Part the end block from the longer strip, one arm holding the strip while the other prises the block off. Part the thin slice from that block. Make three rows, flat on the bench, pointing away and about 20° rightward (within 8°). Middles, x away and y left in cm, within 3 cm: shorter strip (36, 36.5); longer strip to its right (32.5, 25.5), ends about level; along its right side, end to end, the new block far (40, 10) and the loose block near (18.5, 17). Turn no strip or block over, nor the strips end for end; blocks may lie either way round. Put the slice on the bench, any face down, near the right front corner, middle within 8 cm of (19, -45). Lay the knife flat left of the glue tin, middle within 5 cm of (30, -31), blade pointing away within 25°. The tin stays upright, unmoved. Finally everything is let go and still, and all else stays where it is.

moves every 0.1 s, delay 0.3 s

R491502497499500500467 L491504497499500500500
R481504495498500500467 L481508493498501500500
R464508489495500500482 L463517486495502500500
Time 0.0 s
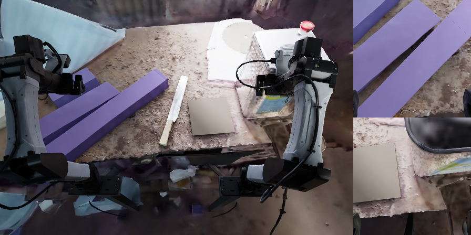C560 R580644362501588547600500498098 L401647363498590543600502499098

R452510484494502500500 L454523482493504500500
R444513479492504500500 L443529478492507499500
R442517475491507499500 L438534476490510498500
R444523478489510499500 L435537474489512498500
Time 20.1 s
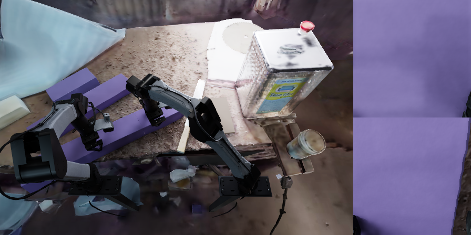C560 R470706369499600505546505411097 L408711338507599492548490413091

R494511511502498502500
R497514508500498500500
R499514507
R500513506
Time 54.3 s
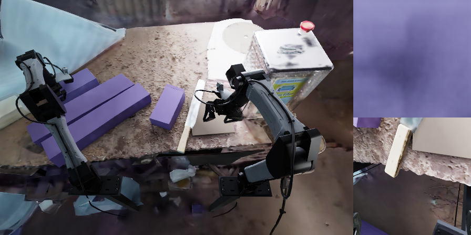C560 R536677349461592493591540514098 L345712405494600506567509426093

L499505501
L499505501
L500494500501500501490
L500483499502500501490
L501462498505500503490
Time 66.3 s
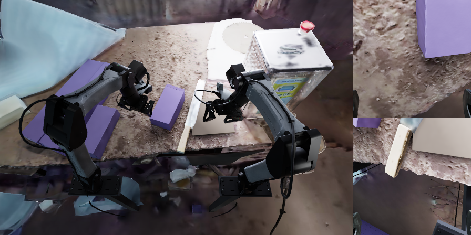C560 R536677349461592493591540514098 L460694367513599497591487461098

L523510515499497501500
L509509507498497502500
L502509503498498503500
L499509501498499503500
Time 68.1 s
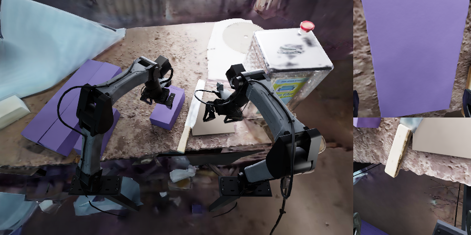C560 R536677349461592493591540514098 L478699378514599496593486466098

L505510501502500497500
L506507500502500497500
L513502498501500496500
L519501494500501496500
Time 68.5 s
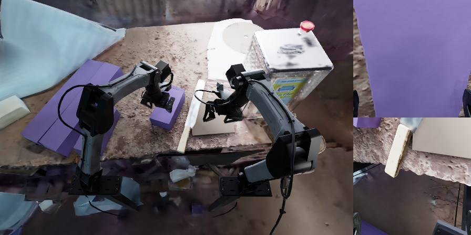C560 R536677349461592493591540514098 L478705377513599495593486466098

L518501493500501497500
L516501495
L511505499501499500500
L508509502502499502500
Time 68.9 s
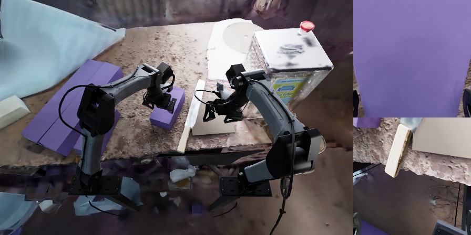C560 R536677349461592493591540514098 L481706376514599496593485465098

L503514503504499505500
L500517505505500506500
L499513505504500505500
L498510504502500503500
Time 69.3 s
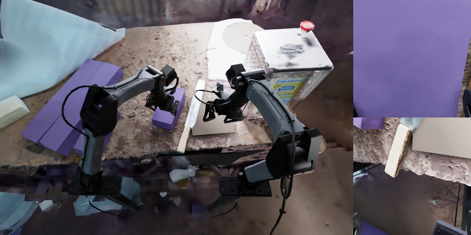C560 R536677349461592493591540514098 L483707374513599496593487465098

L497508502
L498505502
L498504502
L499504501
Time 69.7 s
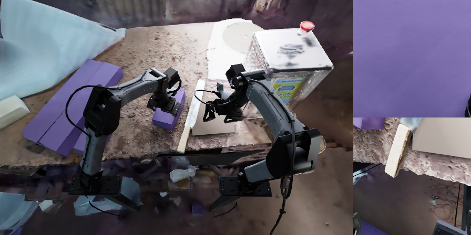C560 R536677349461592493591540514098 L484710375509600498593491464098

L499504501
L499504500
L498504500
L498503499
L499502499
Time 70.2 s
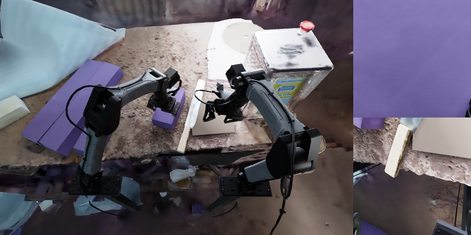C560 R536677349461592493591540514098 L484710376508600499593492464098

hold
hold
hold
hold
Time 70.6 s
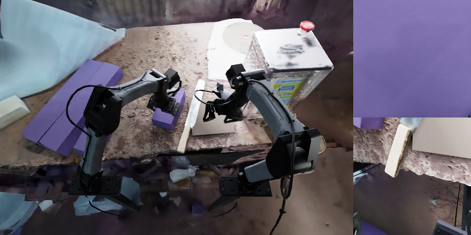C560 R536677349461592493591540514098 L483711376508600499593492464098

L500499500500500500460
L500499500500500500460
L500499500501500500460
L500499500501500499460
L500499500501500500460
hold
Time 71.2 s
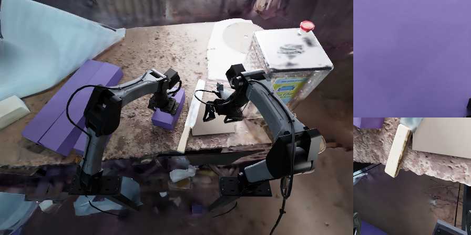C560 R536677349461592493591540514098 L483711376508600499593492464088

hold
L499489500
L499479500
L497471500501503499490
L495465498502505497490
L491466496505513493490
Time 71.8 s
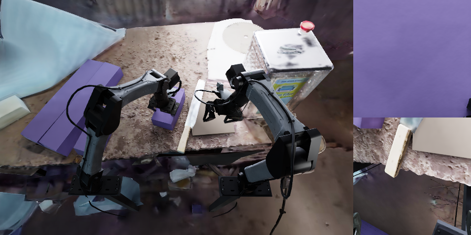C560 R536677349461592493591540514098 L483711376508600499593493465088

L488465494507519490490
L484468494509524487490
L485472498510526485490
R493498506499500504500 L488476498511528484490
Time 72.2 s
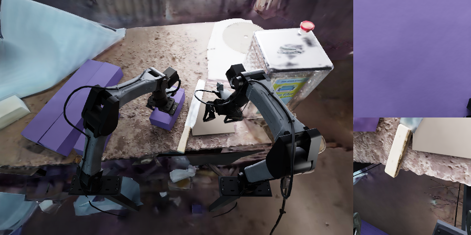C560 R536677349461592493591540514098 L481708373507600499591494459088

R486496512498500509500 L491476498511529483490
R475492522497500516500 L493476498512530482490
R466488529498500521500 L494475499512531482490
R461485534499500525500 L494475498512531482490
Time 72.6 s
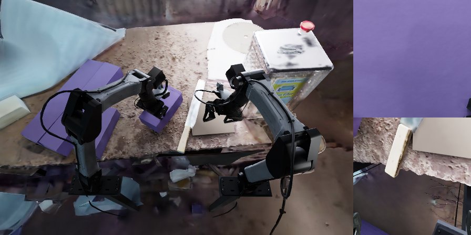C560 R535677349460591492590540514098 L471704370514599501579490440088

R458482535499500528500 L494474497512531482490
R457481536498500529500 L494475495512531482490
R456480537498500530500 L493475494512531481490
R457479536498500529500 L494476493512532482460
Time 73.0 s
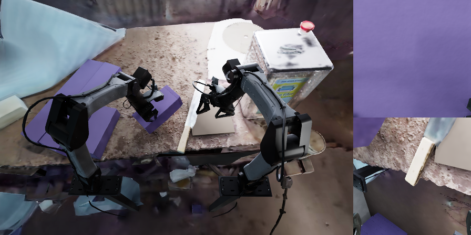C560 R527676357446583488582555511098 L464701367525597503560487421088

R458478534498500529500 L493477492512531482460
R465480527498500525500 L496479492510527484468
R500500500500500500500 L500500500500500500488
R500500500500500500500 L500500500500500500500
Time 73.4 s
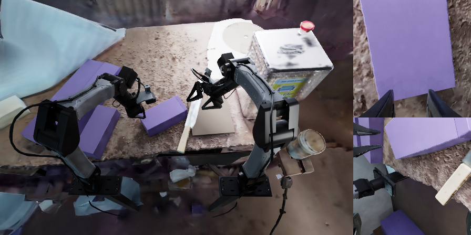C560 R516674367427567486566574508098 L458698366536593502536488408022

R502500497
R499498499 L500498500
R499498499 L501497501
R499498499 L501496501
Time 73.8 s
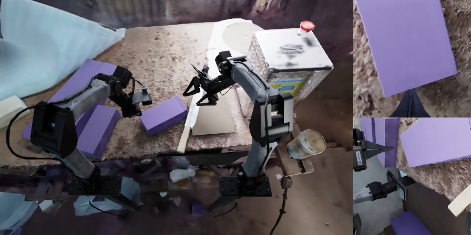C560 R513674371422561485560579505098 L456698366538592502528491404000

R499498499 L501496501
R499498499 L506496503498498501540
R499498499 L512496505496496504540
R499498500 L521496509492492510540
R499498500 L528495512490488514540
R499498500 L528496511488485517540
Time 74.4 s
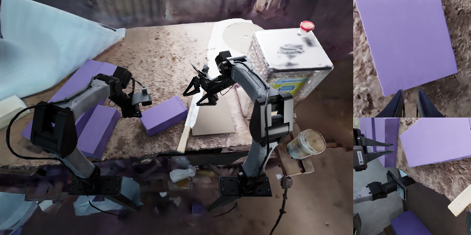C560 R513674371422561485560579505098 L456698366537593502529490405026

R499498500 L523497508487483519532
R499498500 L514498503488484517516
R499498500 L508499499490487515506
R499498500 L500498495492491510500
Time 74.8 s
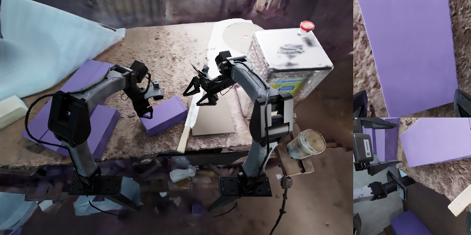C560 R513674371422561485560579505098 L466698371526597497538487408086

R499498500 L498497494495494506500
R500498500 L497497495497496504500
L500497496498498502500
L500497498
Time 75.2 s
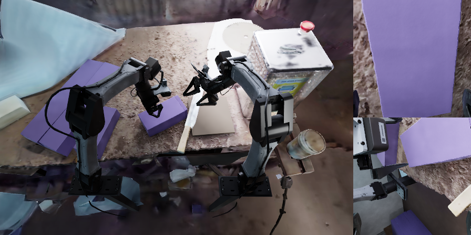C560 R513673371422560485560580505098 L469698373514599491548485414097

L501497499
L502497500
L502498500
hold
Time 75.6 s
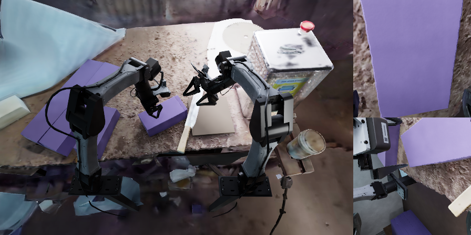C560 R513673371421560485560580506098 L468698372512599490551485415097

hold
hold
hold
hold
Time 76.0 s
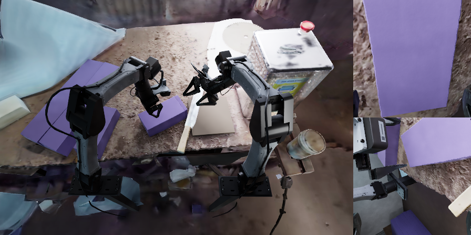C560 R513673371421560485560580506098 L469697372512599490551485416097

hold
L500504500
L500509499499500499500
L500515499
L500521499
L501522500
L502521501
L504515500
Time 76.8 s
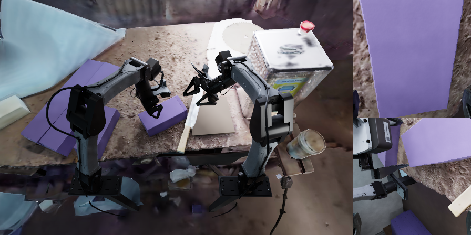C560 R513673371421560485560580506098 L468699371512599489551484416097

L504511498500500498500
L508507492499500497500
L511505486498500497500
L510504485
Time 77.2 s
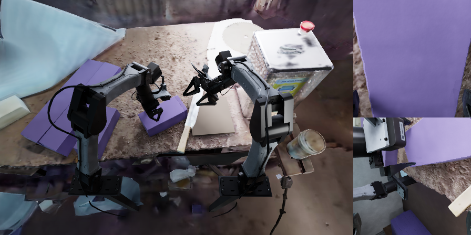C560 R513673371421560485560580506098 L468704371511599488551484416097

L509501488500500497500
L506502493503499498500
L505504496506499499500
L503506501508499500500
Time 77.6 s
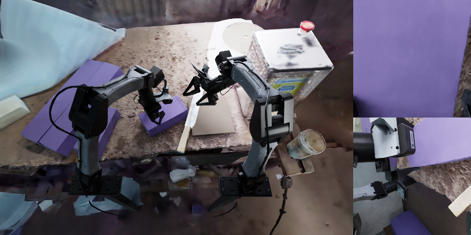C560 R513673371421560485560580506098 L470706368510598486551483416097

L501507506511500501500
L500504506509500500500
L500500506507500499500
L500496506506499499500
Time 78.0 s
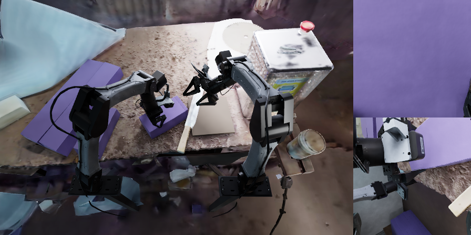C560 R513673371421560485560580506098 L471710366508599488551485415097

L500495506505499498500
L500495505505500498500
L500495504504500498500
L500494503504500499500
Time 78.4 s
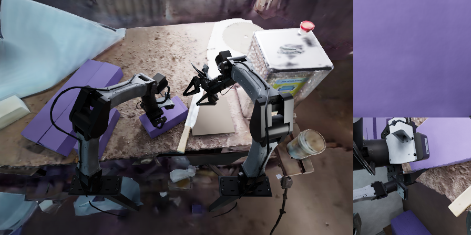C560 R513673371421560485560580506098 L471712366507599491551488415097

L500494503503500499500
L500495501
L500497500
hold
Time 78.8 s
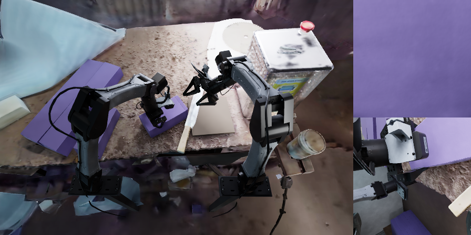C560 R513673371421560485560580506098 L471712367508600494551491415097

hold
hold
hold
hold
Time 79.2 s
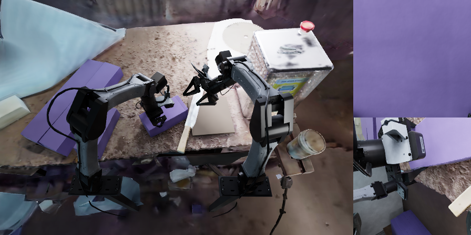C560 R513673371421560485560580506098 L471711368508600496551492414097

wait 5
L500501499499500500460
L500501499499500500460
L500501499499500500460
L500501499499500500460
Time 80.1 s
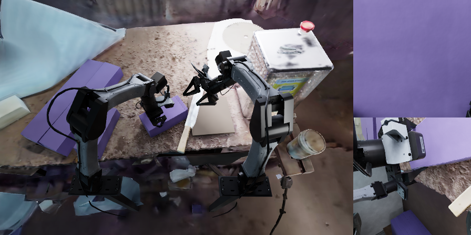C560 R513673371421560485560580506098 L471711368508600496551492414092

L500501499499500500460
hold
hold
L497493498
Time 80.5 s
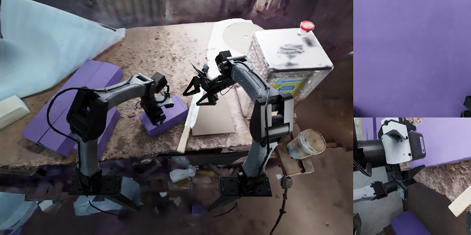C560 R513673371421560485560580506098 L471711368508600496551492414087

L494484498500500499490
L490475497
L488467498501501497490
L487467502504504493490
L489471504506508488490
L490477503507512485490
L490483501507515483490
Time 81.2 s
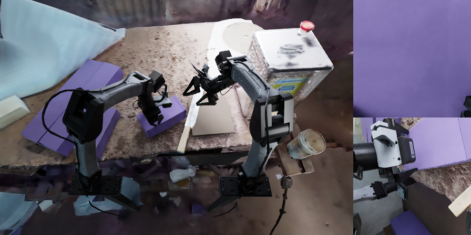C560 R513673371421560485560580506098 L468706365508599494551490415087

L493485503508516482490
L495485505510517480490
L497483506511518479490
L497483506511518479490
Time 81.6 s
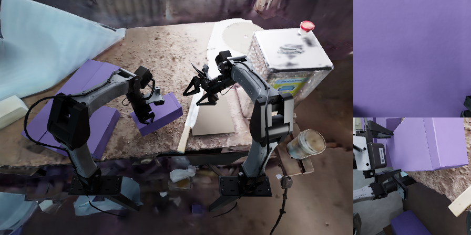C560 R513673371421560485560580506098 L462699364519598496543487411087

R493495503500500504500 L498482506512518479490
R487490506501499509500 L498483504511518479490
R483487508501499512500 L500484504510516482490
R481488509500499513500 L501485504509514484490
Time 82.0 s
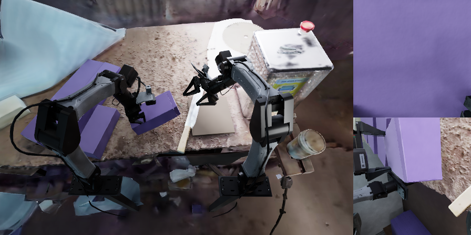C560 R513673371421560485560580506098 L458696364535594497529487405087

R484494507499499509500 L504489503508511488490
R488499505498499506500 L505492502506508491490
R492503504497500503500 L506493502505505494490
R494506504497500502500 L505494503504503495490
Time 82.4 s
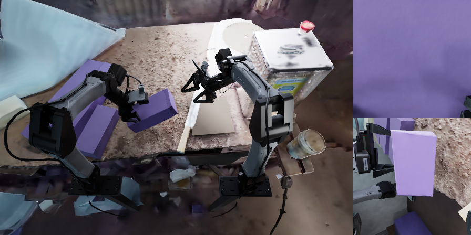C560 R510668373416553486552585508098 L456693364548588498515489402087

R495508503497500501500 L504494504503502496490
R495508503497500501500 L504495504503501496490
R496508502 L503495504503501497490
R497506501 L502496504503500497490
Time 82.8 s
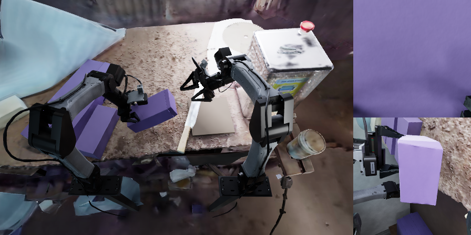C560 R508667373414550486549587509098 L456692364550586497511491401087

R499504500 L501498502
R500502499
R500502499
R501502499
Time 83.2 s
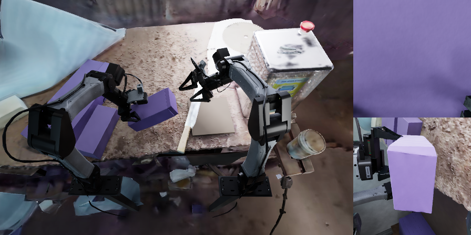C560 R507668374414549486548587507098 L457691365553585499509493401087

R501502499
R501502499
R501502499
R501502499
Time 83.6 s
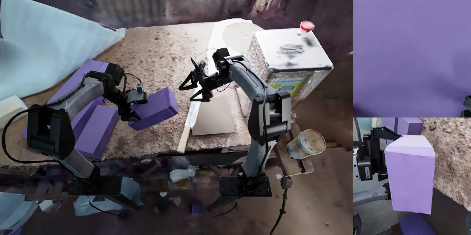C560 R507668374414549486548587507098 L457691365554584500509494401087

R501502499
R500502499
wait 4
R493502498501500499500
R486505496502499498500
R478506494502499497500
R475505496504500497500
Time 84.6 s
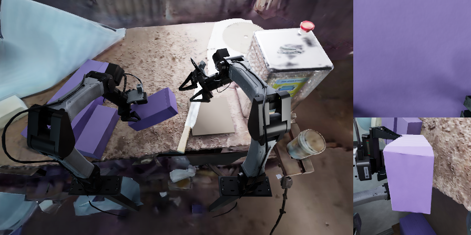C560 R507669374414549485548587507098 L457691365554584500509494401087

R480504500505502497500
R485502503506503497500
R488498506506504498500
R489496506507504499500
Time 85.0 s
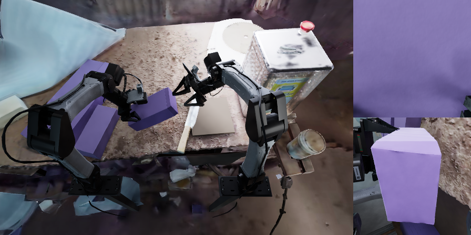C560 R500673370415550480549587506098 L457691365554584500509494401087

R489496505507503499500
R489495504507503499500
R492492505507503500500
R497491506506503500500
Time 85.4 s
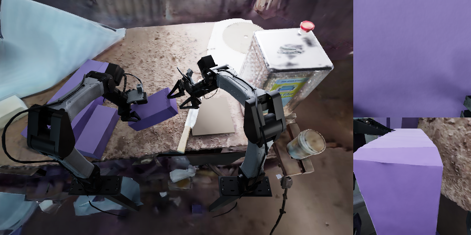C560 R496677369416551481551586505098 L457691365554584500509494401087

R500489507506503500500
R501488506507502500500
R501488506507502500500
R501488506506502500500
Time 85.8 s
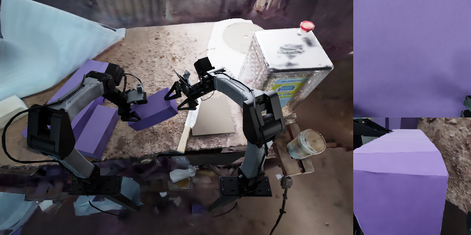C560 R493678369416551481551586505098 L457691365554584500509494401087

R501489505505502500500
R501492504504501500500
R500495503
R500498503
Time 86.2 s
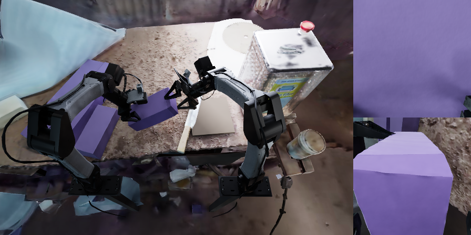C560 R493677370416552483551586507098 L457691365554584500509494401087

R500498502
R500498502
R500498502
R500498501
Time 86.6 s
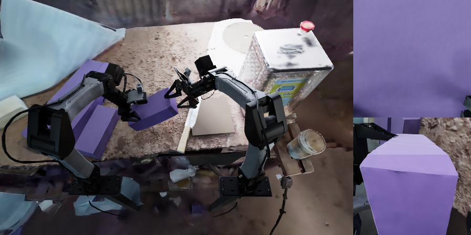C560 R493676370416552485552585508098 L457691365554584500509494401087

hold
hold
hold
R500500500500500500460
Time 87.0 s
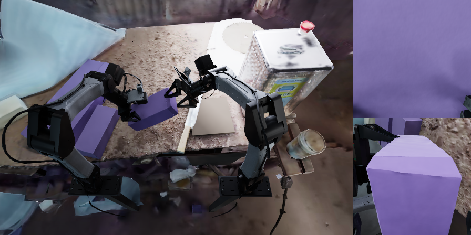C560 R493675371416552486551585509098 L457691365554584500509494401087

R500500500500500500460
R500500500500500500460
R499500499500500500460
R499500499500500500460
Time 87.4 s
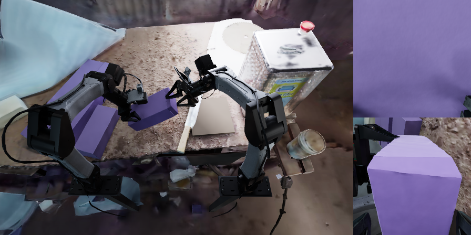C560 R493675371416552486552585509069 L457691365554584500509494401087

R500499500500500501460
R500499500500500501460
hold
hold
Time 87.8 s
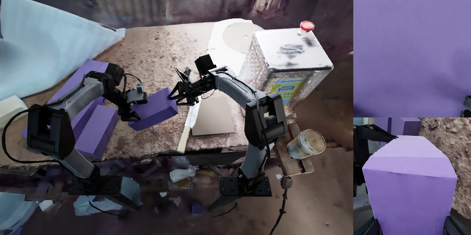C560 R493675371416553486552585509056 L457691365554584500509493401087

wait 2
R501499500499500504490
R502497500499499507490
R503496499499499510490
R504494499499499512490
R505494498498499513490
R505492499499499513490
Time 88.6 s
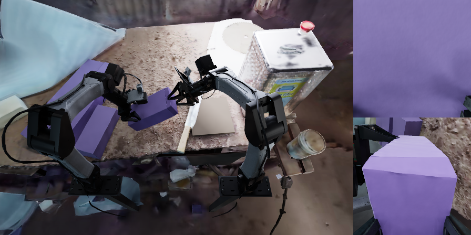C560 R493675371415551486550586509056 L457691365553584500510494401087

R510489500499499510490
R515487500499499507490
R518486500499499505490
R520486499498498503490
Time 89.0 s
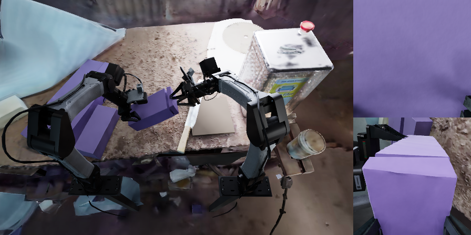C560 R495675371410541485540591508056 L457691365554584500510494401087

R513489497
R507494495
R503502493496498500490
R502504494496499499490
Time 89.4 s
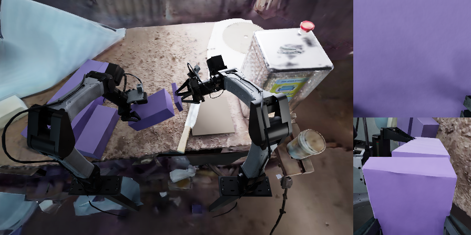C560 R500670373408536487535593509056 L457691365554584500510494401087

R501503496497499499490
R500503497497499499490
R500502499
R500502500
